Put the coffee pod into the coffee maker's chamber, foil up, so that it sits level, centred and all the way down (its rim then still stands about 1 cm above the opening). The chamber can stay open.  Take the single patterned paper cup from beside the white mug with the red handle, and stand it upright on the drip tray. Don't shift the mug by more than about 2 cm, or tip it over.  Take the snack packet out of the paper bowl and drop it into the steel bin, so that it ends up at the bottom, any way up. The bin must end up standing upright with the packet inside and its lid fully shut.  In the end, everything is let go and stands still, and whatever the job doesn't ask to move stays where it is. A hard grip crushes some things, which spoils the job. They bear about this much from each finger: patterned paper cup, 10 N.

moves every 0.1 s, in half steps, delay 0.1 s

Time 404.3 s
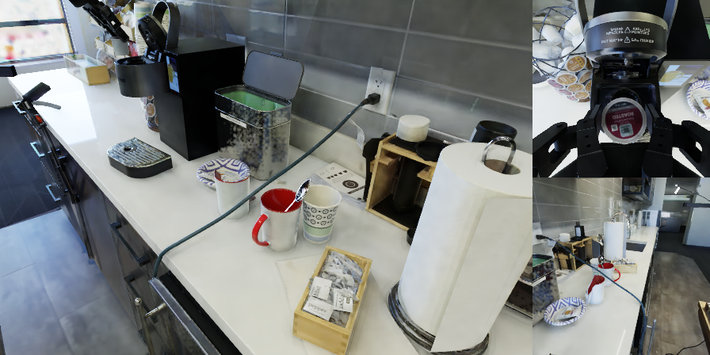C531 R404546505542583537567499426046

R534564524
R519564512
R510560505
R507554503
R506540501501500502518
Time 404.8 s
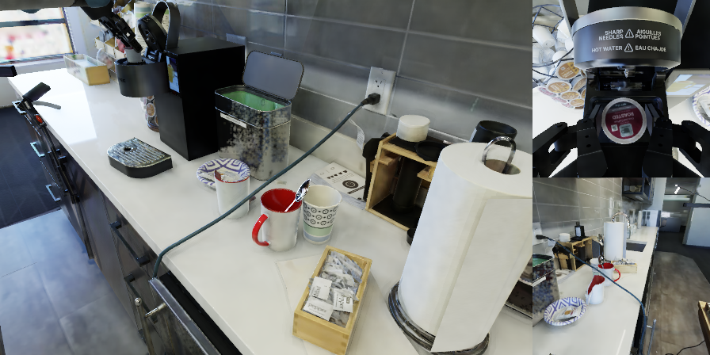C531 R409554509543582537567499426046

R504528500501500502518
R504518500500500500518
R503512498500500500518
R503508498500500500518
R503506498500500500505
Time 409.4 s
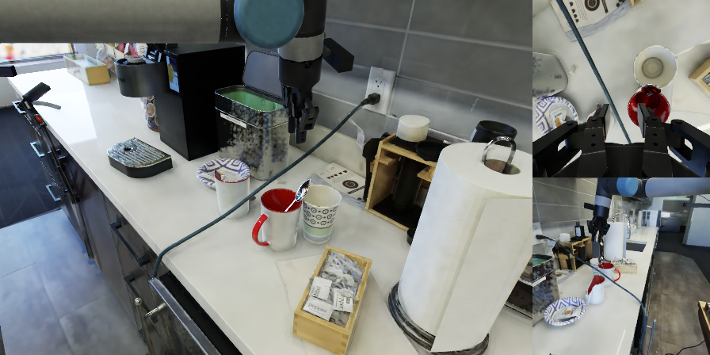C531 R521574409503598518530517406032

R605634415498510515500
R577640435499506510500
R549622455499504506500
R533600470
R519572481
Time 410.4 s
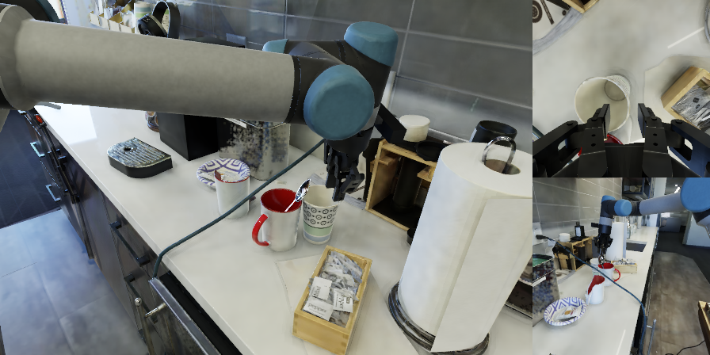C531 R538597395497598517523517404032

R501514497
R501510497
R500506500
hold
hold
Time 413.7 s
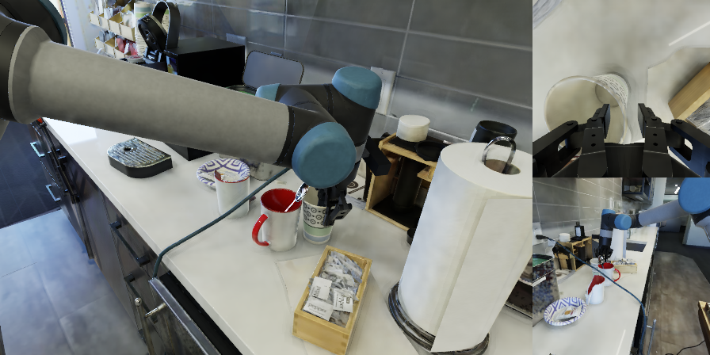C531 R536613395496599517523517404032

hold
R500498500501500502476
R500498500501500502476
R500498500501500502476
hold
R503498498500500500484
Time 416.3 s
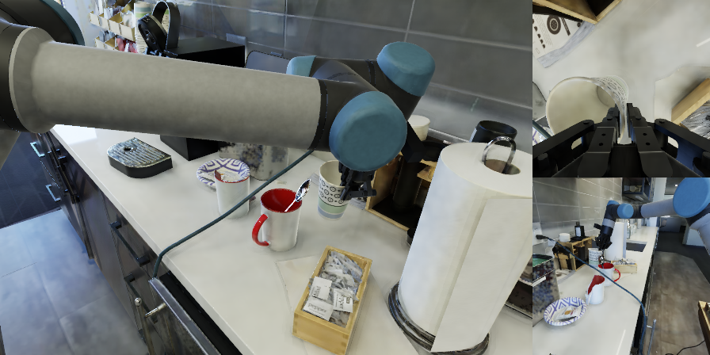C531 R544597395491593536521537409008

R468338494522504505500
R435350506521504503500
R396390523515502502500
R365424538510502501500
R346458548
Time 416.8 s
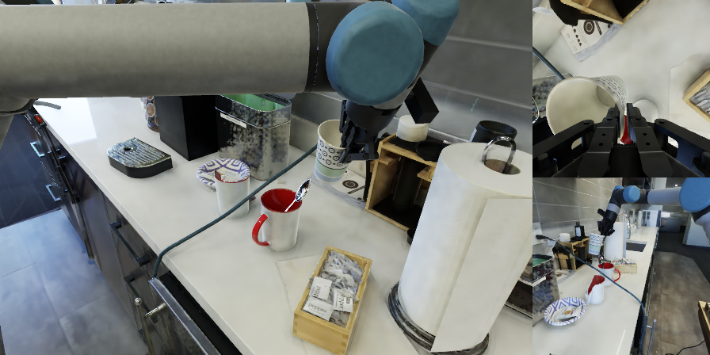C531 R538575394490588546518547413008

R332478557
R325490561
R321496561
R319498562
R319500562
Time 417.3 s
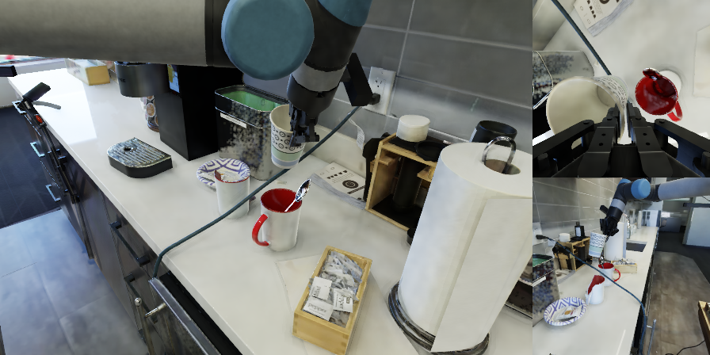C531 R515572402490588547517548414008

R320504564
R321506566
R323510567499500498500
R322512570
R324518574496500498500
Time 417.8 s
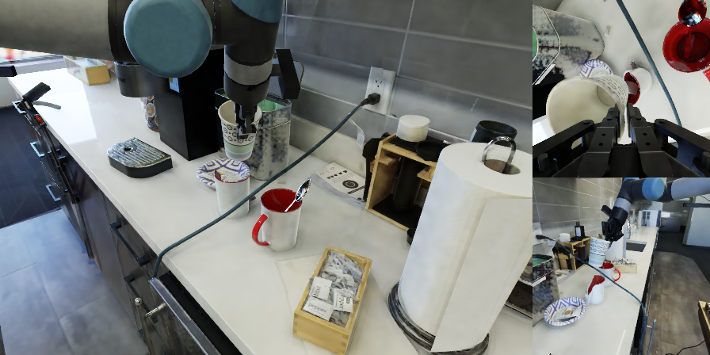C531 R489573411490588547517548414008

R327522574
R330528579493498497500
R333532580493498497500
R335536583492498498500
R336540585491498496500
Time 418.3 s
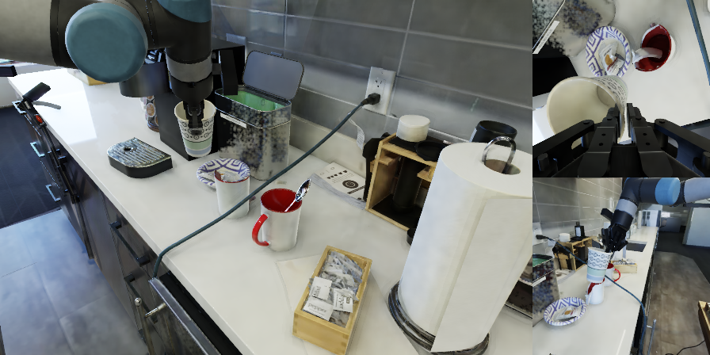C531 R464577422491589544517545413008

R340544587491500496500
R341548589489500498500
R344548590489500498500
R344550590489500498500
R344550590489500498500
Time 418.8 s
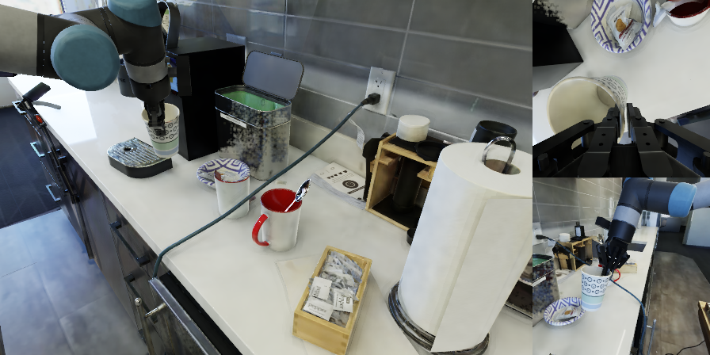C531 R441584435492592539518540410008

R344550590489500498500
R352550584489500498500
R363548580489498498500
R389540563492498498500
R411532550493498497500
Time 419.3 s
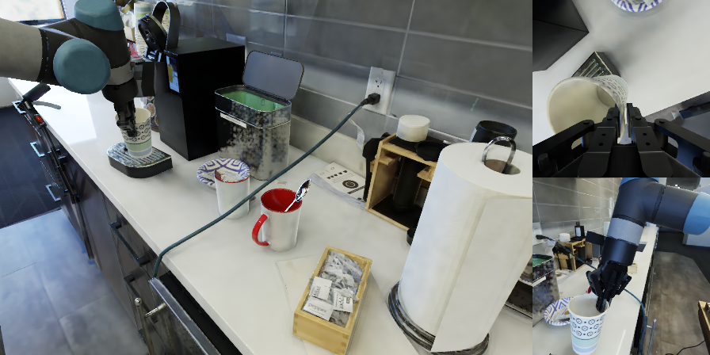C531 R419591448493594534518535408008

R439522531
R462514519
R478508509
R486506504
R489504502
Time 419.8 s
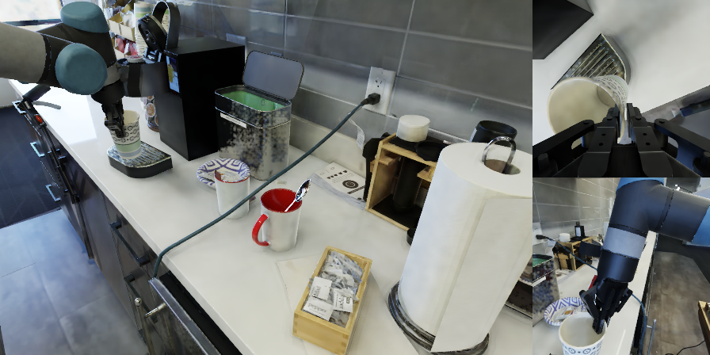C531 R411594453494595532519532407008

R491502501
R493502500
R496502500
hold
hold
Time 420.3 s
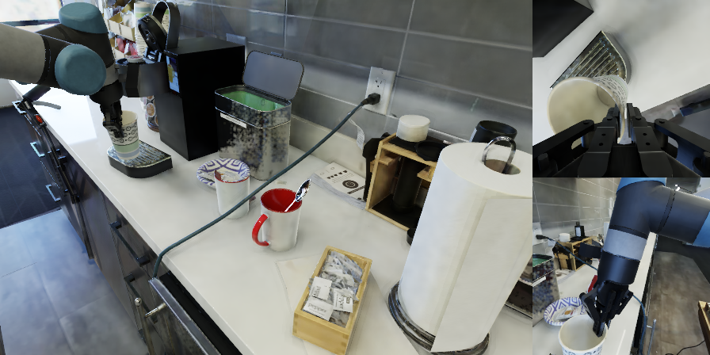C531 R410595454494595532519532407008

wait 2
R500500519498500501500
R497502537496500500500
R493506571492500498500
R489508599487500499500
R489512606486500497500
R488512605486500497500
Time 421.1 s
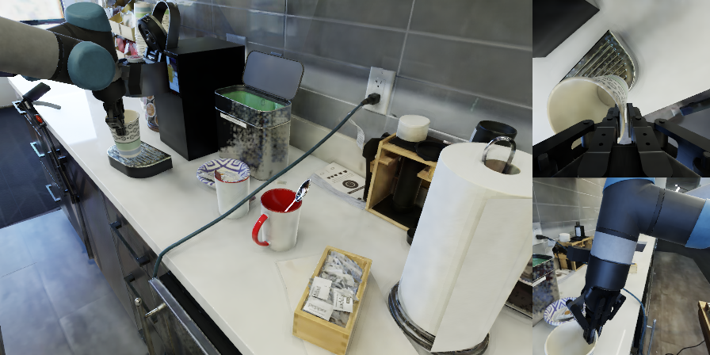C531 R409596460494596529520529406008

R490520585486500497500
R491526567486500497500
R494532546486500497500
R496536531488500496500
R498528520492500498520
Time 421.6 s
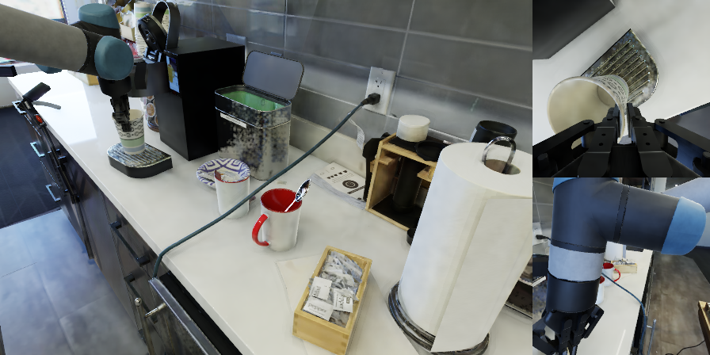C531 R407599472495598522520522405008

R500518512494500499520
R502510506497500499520
R500504504497500499520
R502500503500500500513
hold
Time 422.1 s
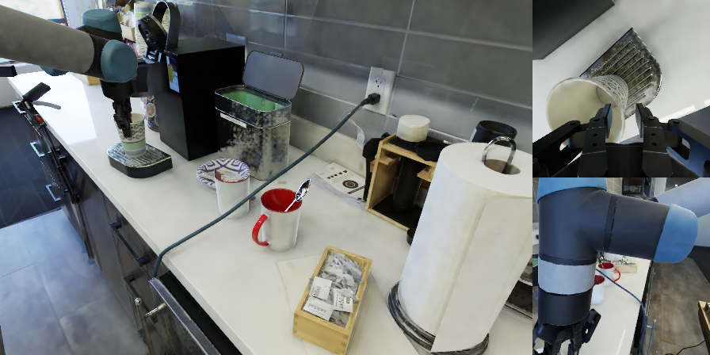C531 R407602474496598519520519404028

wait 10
R500484496
R500466493
R506440487
R510420482
R541428479
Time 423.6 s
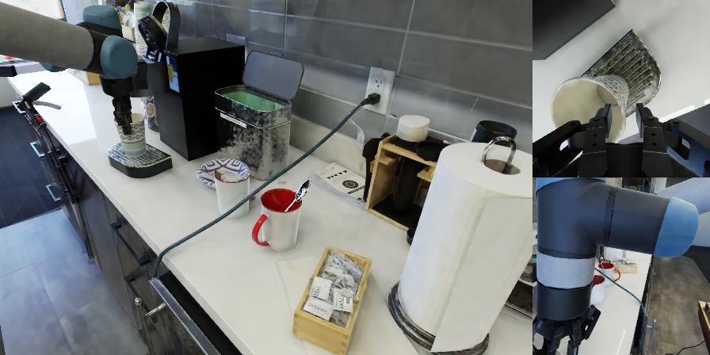C531 R408599474496598519520519404028

R569444478
R615466472
R652482467
R679504465498494497538
R696526461496488493538
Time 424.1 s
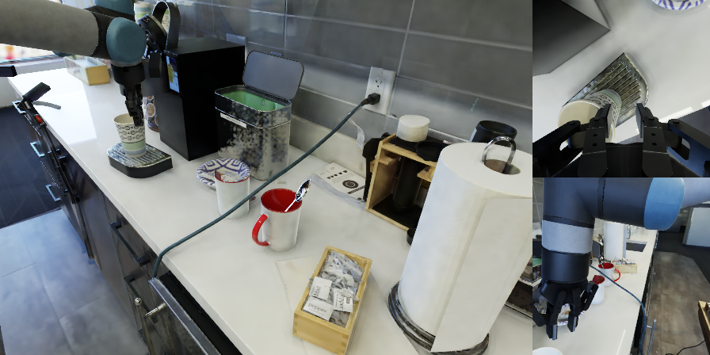C531 R420592470496598519520519404028

R696556461491476486538
R693582461487466480538
R680598462484458475530
R670608466483452473515
R649602470484454475500
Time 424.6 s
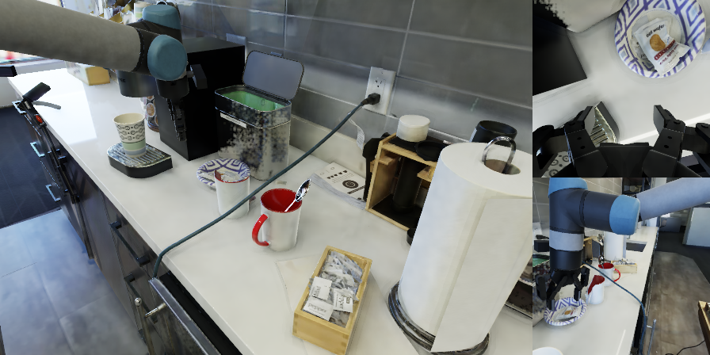C531 R448601465501599514534513407065

R630594474485458476500
R600574479488468481500
R576558485491476486500
R550538490494484490500
R530522495497490495500
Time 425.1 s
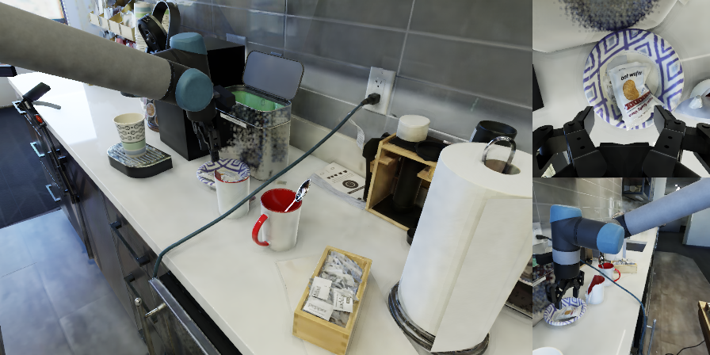C531 R467613461510599509553502415065

R517512497498494497500
R509506499
R504502500
hold
hold
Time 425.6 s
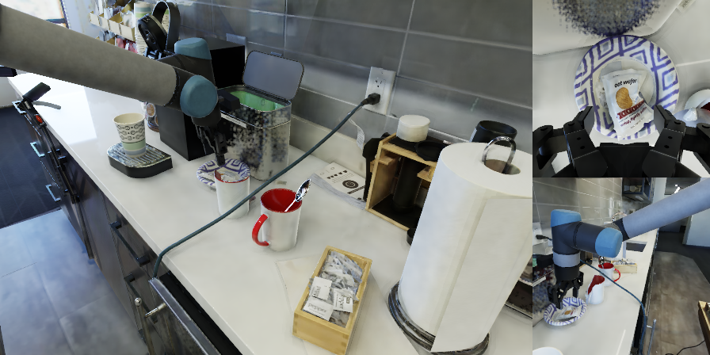C531 R469615460511599508556500417065

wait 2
R501508502500492500500
R504514502500484500500
R509528506500470500500
R511542507500460500500
R511552507500458500500
R511560507500460500500
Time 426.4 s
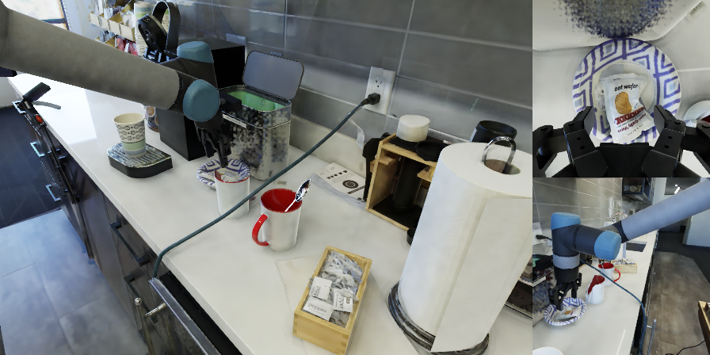C531 R471618461511599509564500423065

R508566505501470502500
R505568504499480503500
R501564502499488503500
R498558501499494503500
R497542499
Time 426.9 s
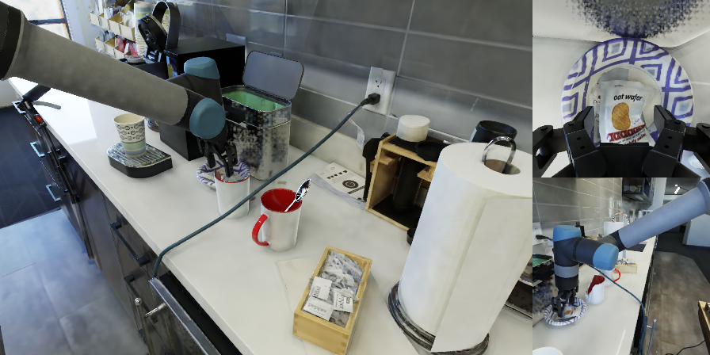C531 R473627462510599510575500434065

R497530499
R497518499
R496512498
R494508499
R494506499
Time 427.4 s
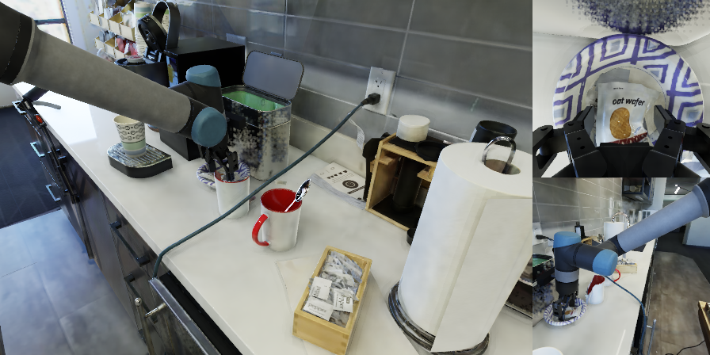C531 R473631462509599510575500434065

R494504499
R497502499
hold
hold
hold
R500500500500500500460
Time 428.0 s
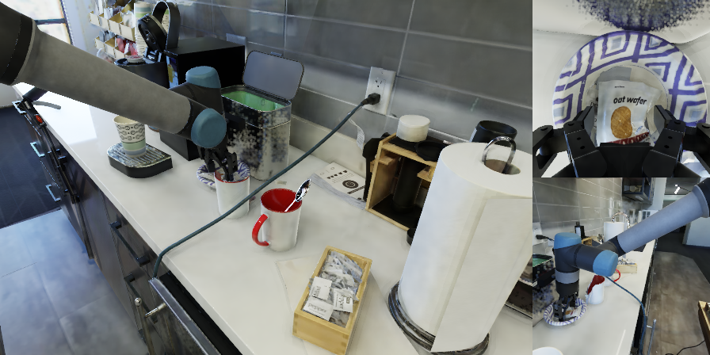C531 R472631462509599510575500434065

R500500500499500498460
R500500500499500498460
hold
R500500500500500500460
R500500500500500500460
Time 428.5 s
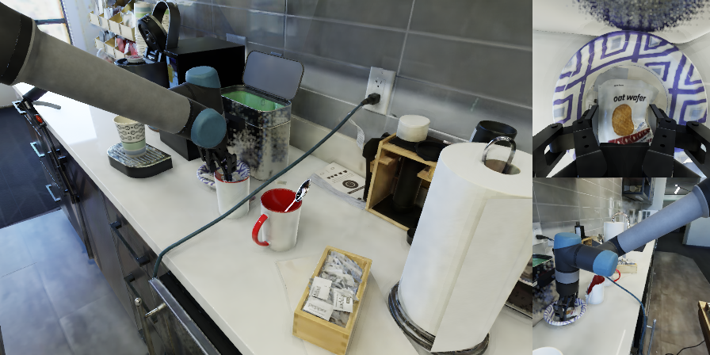C531 R472631462509599510575500434051

R500500500500500500460
R500500500500500500460
R500500500500500500460
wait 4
R496482498
R492462495
R485416491
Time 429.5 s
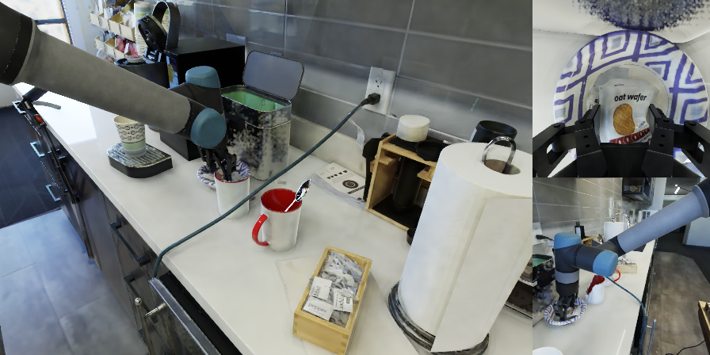C531 R472631462509599510575500434050

R480372487
R479336490506516498490
R480312494512532500490
R485308502519556500490
R490310511524576501490
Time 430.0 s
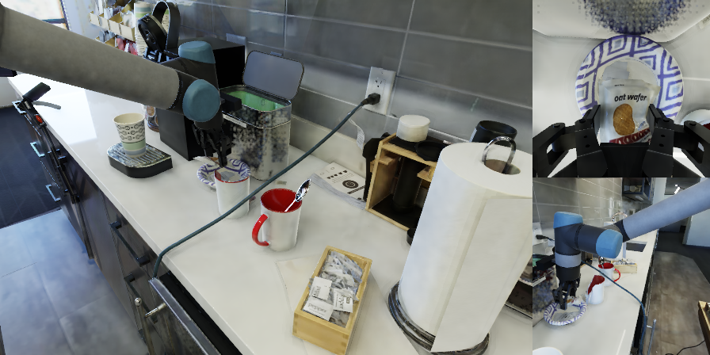C531 R470614460509599511571501430049

R496316517527592502490
R498320520530600502490
R503326524532606501490
R505330527532608501490
R517344539534608502490
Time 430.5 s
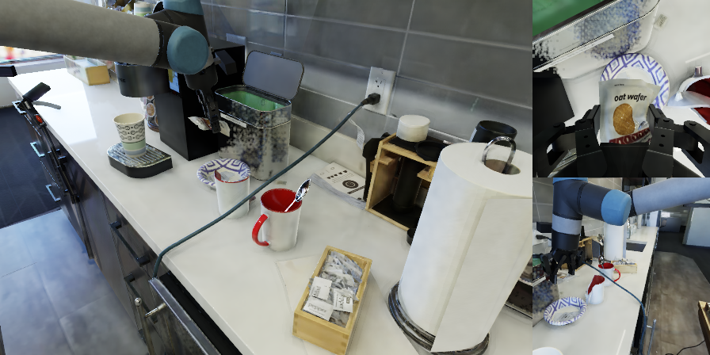C531 R469589462515597518532512406049

R527356549535608504490
R549384570536606505490
R568408592538606507490
R591444613537602510490
R609474630536598512490
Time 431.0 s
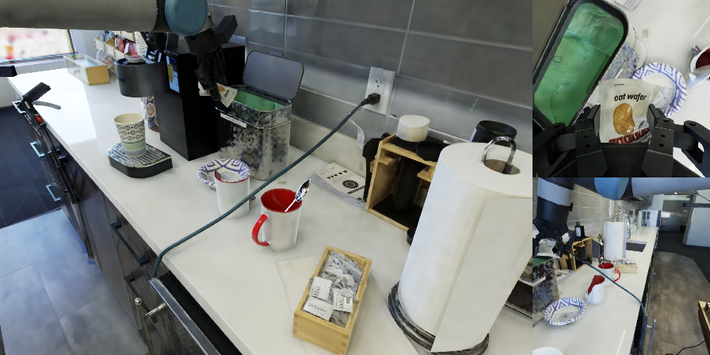C531 R475570471525594524476529407049

R607494628534586512490
R602504620531574511490
R580508596524556508490
R562506575519542507490
R539504551512526504490
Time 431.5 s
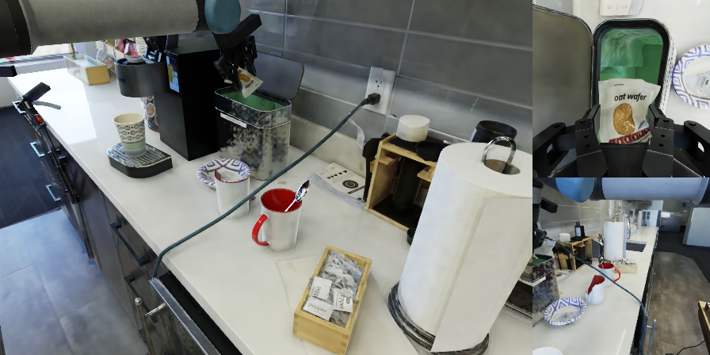C531 R490569488530591527439540432049

R522502531507516503490
R512500519503508501490
R504498510
R502496506
R500496504
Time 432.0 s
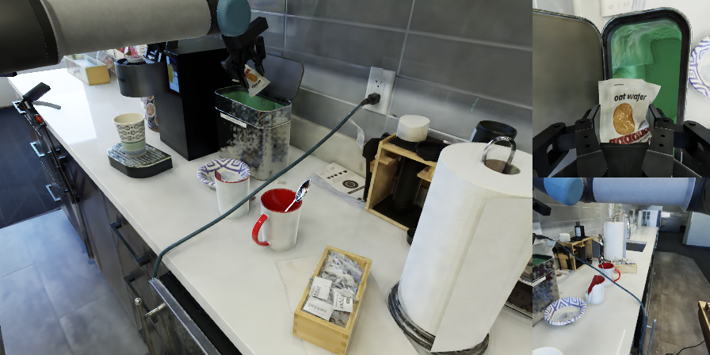C531 R494570493531591527432542439049

R499496503
R498496501
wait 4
R502520506
R504540514500496500490
R506552517
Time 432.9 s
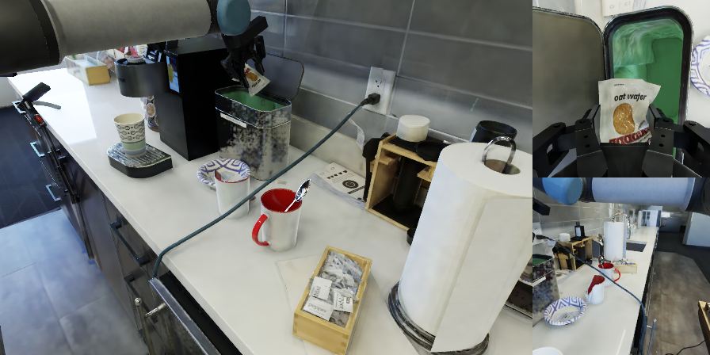C531 R494569493532591528432542439049

R508560521500494500490
R506548517500496500523
R503536512501496502523
R502524506501498502523
R500516504501498502523
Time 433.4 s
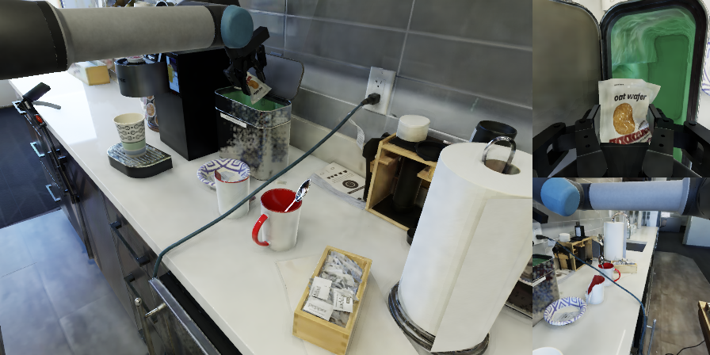C531 R495576496531591528434542438049

R501512502500500500523
R501510502500500500509
R502508499
R502506499
hold
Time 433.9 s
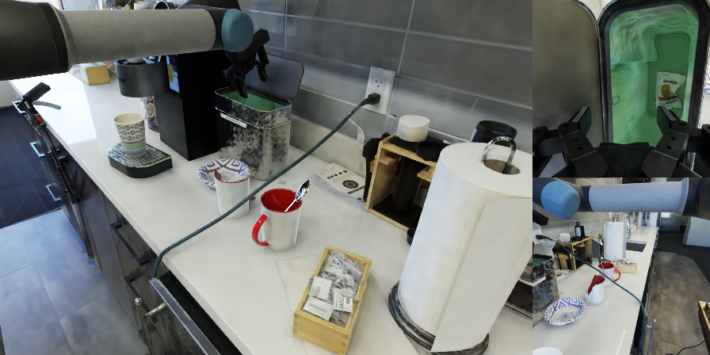C531 R495577496531591529434542438072

hold
hold
hold
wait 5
R501478502500500500513
R501458502500500500513
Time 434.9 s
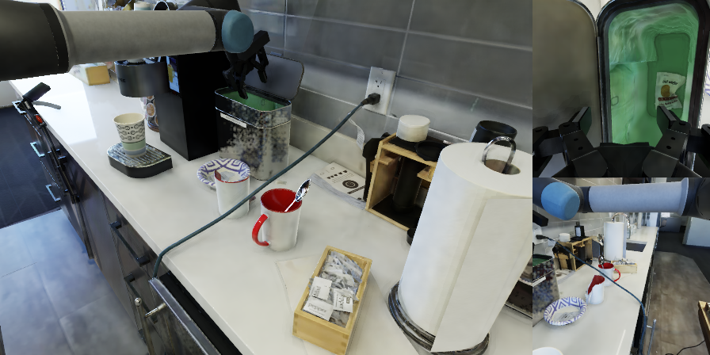C531 R495578496531591529434542438072

R511416510504500495513
R518380517509500492513
R535374532519500481507
R548380545528500470500
R555424553528500470500
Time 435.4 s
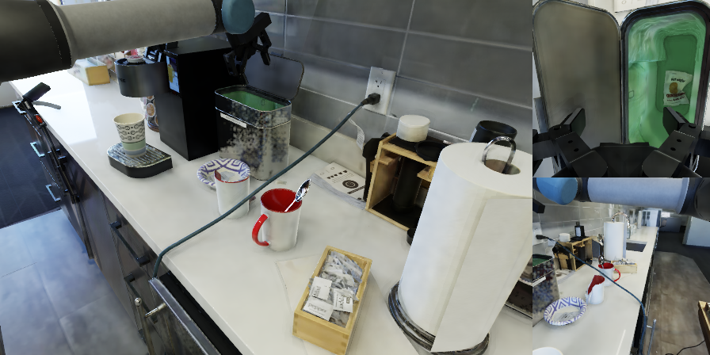C531 R498565498534589532436547439085

R558464553526500474500
R554506551517500482500
R549536547510500489500
R532542532506500494500
R517540515
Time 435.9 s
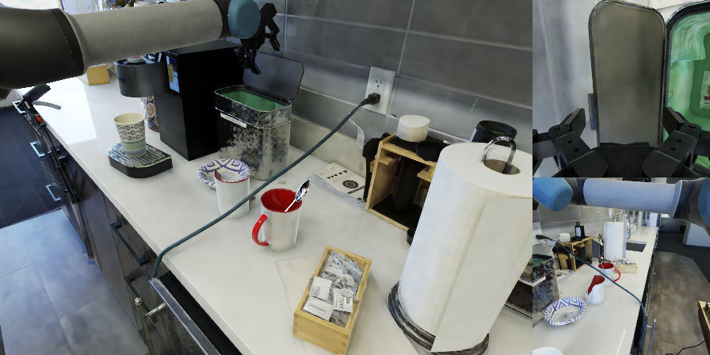C531 R505561505544580541442560445085

R489526490
R466514469
R449506454
R439498444
R436496441
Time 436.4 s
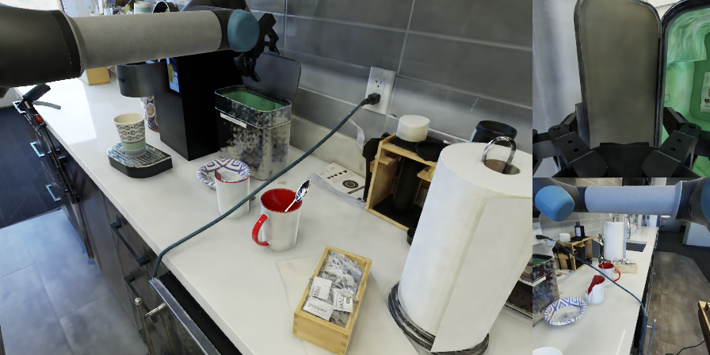C531 R504565504545579542442561446085

R434496440
R439500444
R441504448
R448514455
R455520462
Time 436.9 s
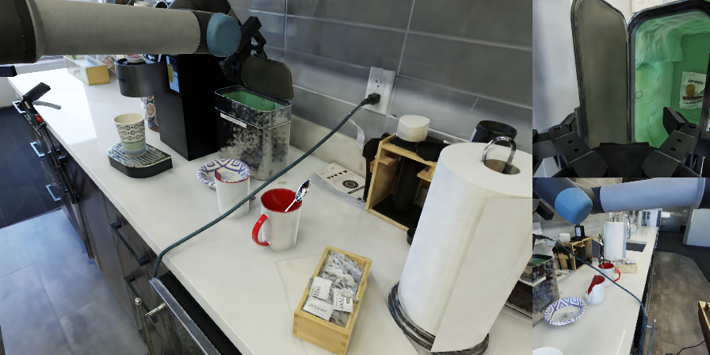C531 R495567495544579541442561446085

R461526468
R463530471
R458522467
R451514460
R445496454
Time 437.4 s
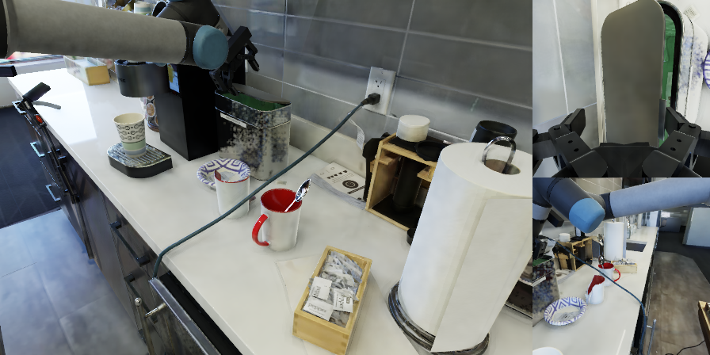C531 R490572490544579541442561446085

R440484450
R426458440
R416438430
R411426426
R409420423
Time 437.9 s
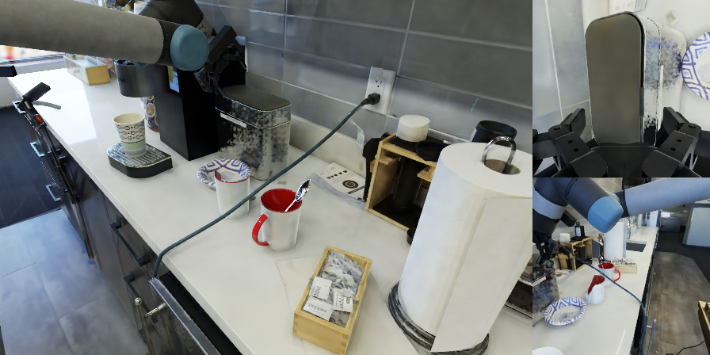C531 R481569481545579541442561446085

R423430435
R435442446
R454458465
R470472479
R481482488
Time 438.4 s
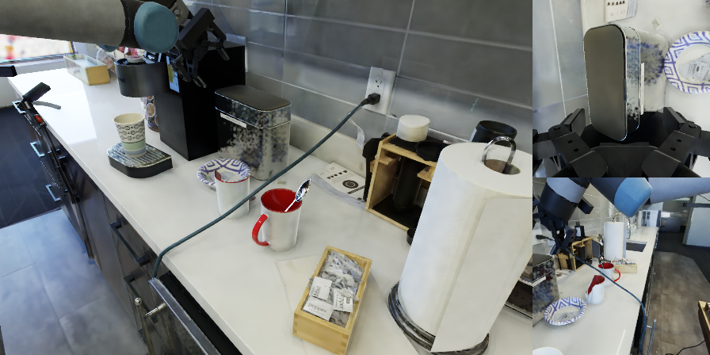C531 R471560472545579542442561446085

R488490496
R490492499
R493494500
R496496500
hold
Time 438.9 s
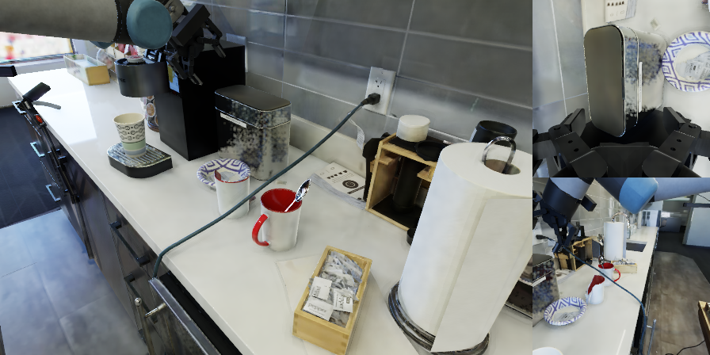C531 R469558471545579542442561446085

hold
hold
hold
hold
hold
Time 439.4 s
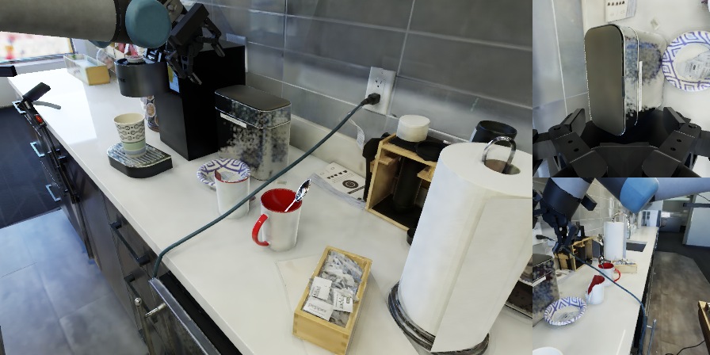C531 R469558471545579542442561446085

hold
hold
hold
hold
hold
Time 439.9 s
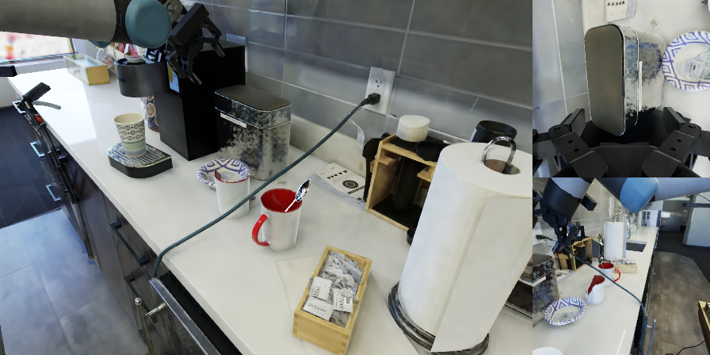C531 R469558471545579542442561446085

hold
hold
hold
hold
hold
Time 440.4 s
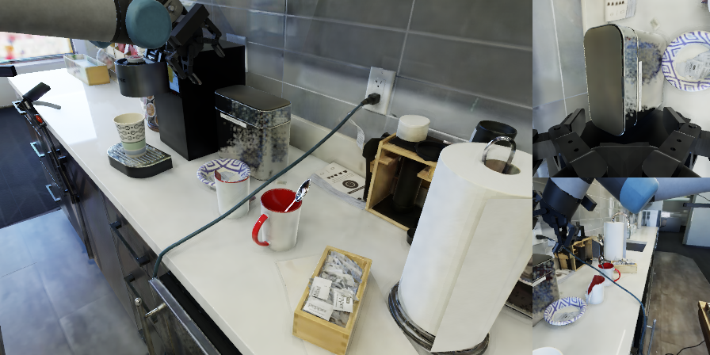C531 R469558471545579542442561446085

done
